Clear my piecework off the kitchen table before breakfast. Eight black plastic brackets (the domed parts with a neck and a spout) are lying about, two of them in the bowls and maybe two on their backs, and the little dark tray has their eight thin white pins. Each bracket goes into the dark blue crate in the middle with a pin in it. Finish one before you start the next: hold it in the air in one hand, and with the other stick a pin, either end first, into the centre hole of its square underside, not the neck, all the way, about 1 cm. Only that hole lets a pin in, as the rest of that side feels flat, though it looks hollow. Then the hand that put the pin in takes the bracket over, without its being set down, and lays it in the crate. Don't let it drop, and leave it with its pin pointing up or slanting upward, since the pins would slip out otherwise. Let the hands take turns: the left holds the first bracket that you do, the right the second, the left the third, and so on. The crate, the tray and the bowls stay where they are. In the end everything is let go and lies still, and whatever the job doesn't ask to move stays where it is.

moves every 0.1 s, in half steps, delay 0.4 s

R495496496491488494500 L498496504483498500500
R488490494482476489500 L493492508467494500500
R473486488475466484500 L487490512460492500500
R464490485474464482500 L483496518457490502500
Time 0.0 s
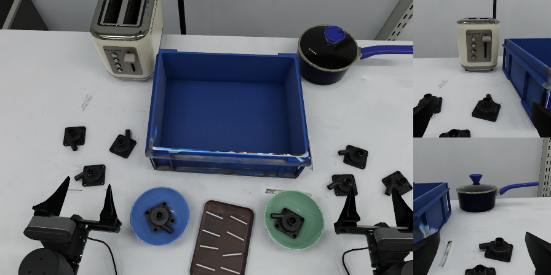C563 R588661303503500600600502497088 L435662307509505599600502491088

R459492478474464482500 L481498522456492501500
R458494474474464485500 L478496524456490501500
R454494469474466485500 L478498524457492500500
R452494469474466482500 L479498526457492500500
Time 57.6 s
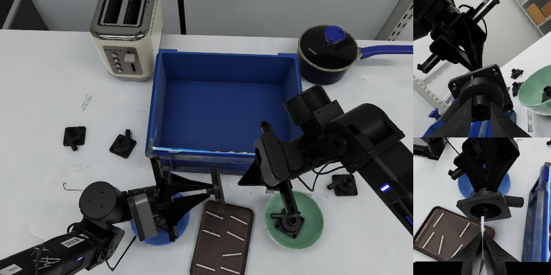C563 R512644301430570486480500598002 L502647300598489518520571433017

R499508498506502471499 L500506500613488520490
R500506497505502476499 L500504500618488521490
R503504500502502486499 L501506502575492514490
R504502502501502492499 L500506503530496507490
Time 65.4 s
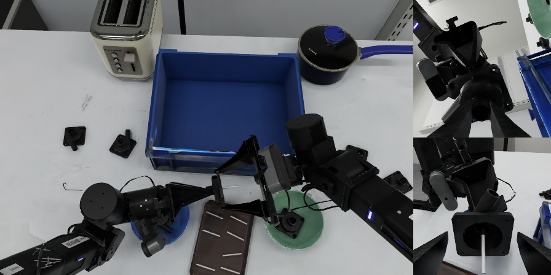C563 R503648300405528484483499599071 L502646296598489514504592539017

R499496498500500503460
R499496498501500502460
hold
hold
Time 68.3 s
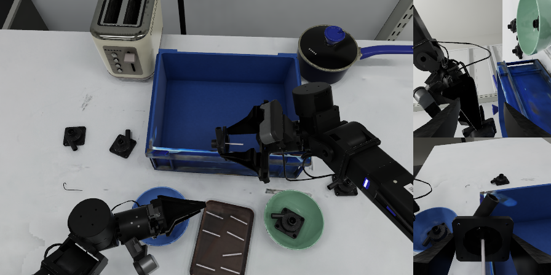C563 R505647326408538509513507599054 L499647290596505527492599508040

R490528570495528486490 L503518488474486505493
R490530573495528486490 L503518490472486506494
R491532564495526486490 L503518490475488506500
R491536564495528486490 L503518490475488506493
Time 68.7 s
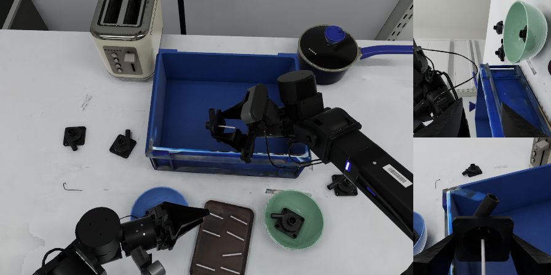C563 R503652339414547521529509595054 L500650287593516532486599490035

R489538568494528485490 L503520490472486506493
R490536563495526486490 L502518493475486504500
R492542559495528486490 L502520493474486505493
R491546562495530484490 L504522492474488505493
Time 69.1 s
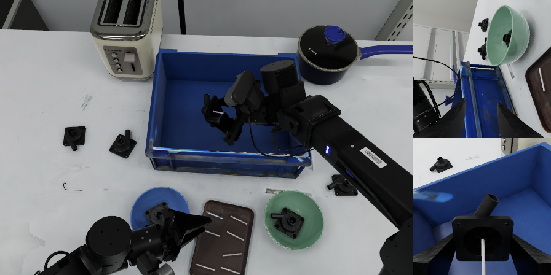C563 R501657351423555532544509589054 L501656285590527535482595473028

R490544557496526485490 L504518492475488504500
R491550552494528485490 L504520492474488505500
R490552550495528486490 L505518494474488505500
R491554544495526486490 L504518495475488504500
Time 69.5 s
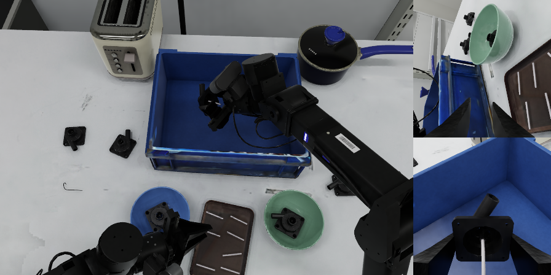C563 R499665362434562542558507581054 L501661283585537536480588456018

R495548536495526486490 L505516494477488502500
R497538530496524488490 L505514494480488503500
R497532522497522490490 L505510496481490502500
R497528520497518490490 L504506499484492502500
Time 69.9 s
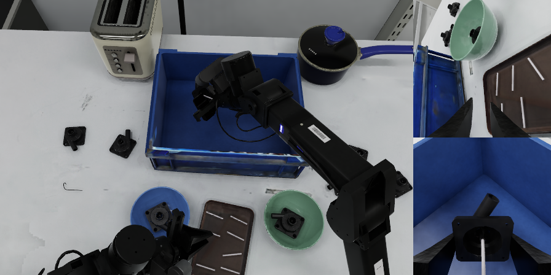C563 R496674371447569549570504571054 L502667282581548535479578441016

R501524514497514492490 L506502498489496498500
R501520512498510494490 L506502498489496498500
R501518512499508496490 L506504495487494500500
R501518512500508497490 L508506494486494501500
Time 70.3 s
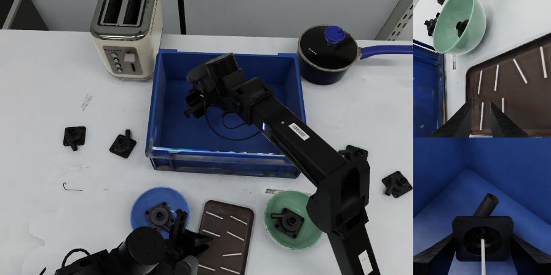C563 R495680376458574553579501561054 L502672280576555533480569430016

R500520510500508497490 L508506497486494501500
R500518513502508496490 L506506498486492501500
R500514510502506496490 L506500498490496500500
R500508507 L504496499
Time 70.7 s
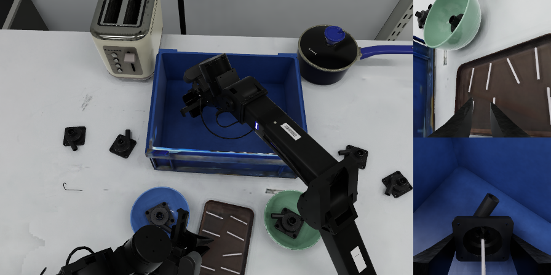C563 R495683377462576553582500558054 L502674280574560531482562424016

R502504506 L506492501
R502504506 L507490500
R504506505 L507490500
R504506505 L506490501
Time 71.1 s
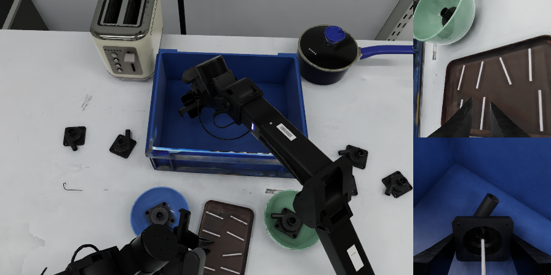C563 R494685378465577554583499556054 L502677279571564529483556419016

R501506504 L503494500
R500506503 L503494500
L503496500
hold
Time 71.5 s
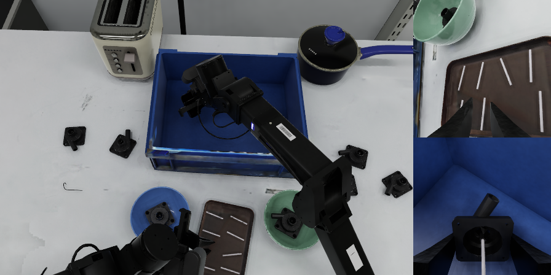C563 R495685379465577554583499555054 L502677279572564529483556419016

hold
hold
hold
R500500500500500500514 L502506499485494504500
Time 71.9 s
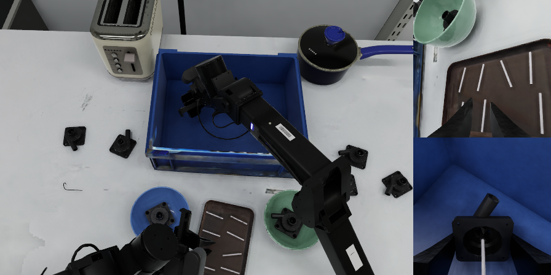C563 R495686379466576555584498555054 L503676279572563528483556419016

R500500500500500500512 L504514495470488507500
R509480488500500500510 L501526492461484512500
R517458480 L500534490460484513500
R528432474499498498494 L500532490464484512500
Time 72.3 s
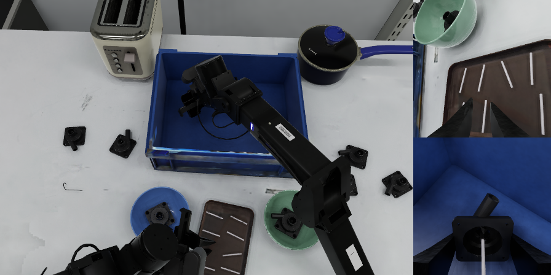C563 R495686379466576555584498555054 L503676279572563528484555418016

R536422471498494497494 L501526492467486510500
R542438469495494494500 L500522493472488509500
R549448466491490492492 L500518493472490509500
R554450465490488490493 L500518493472490509500
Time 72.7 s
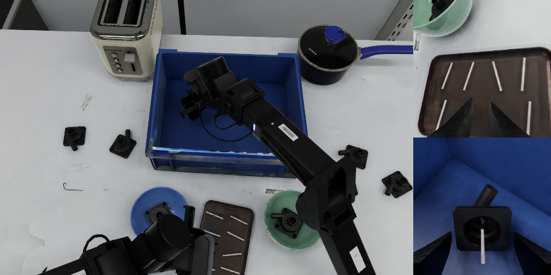C563 R496683377467577554584498555063 L504681278566573520489535407016

R556448465490486490500 L500516493473490508500
R560446467493486490492 L498516494480492507500
R562450466492486489492 L499512496486496505500
R564454465490486490495 L498510497489498506500
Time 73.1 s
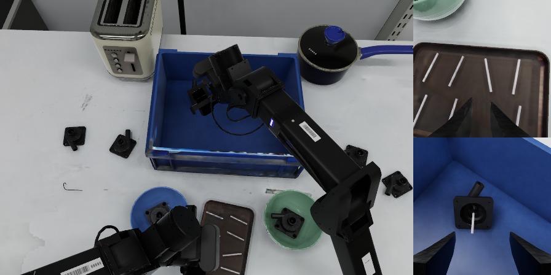C563 R504672372468580550582497558054 L504685278561579511495517402016

R566460465490486490492 L498508497494498505500
R569462466490486490492 L496506498
R569460466491486492495 L496504498
R571466464491486492500 L496504498
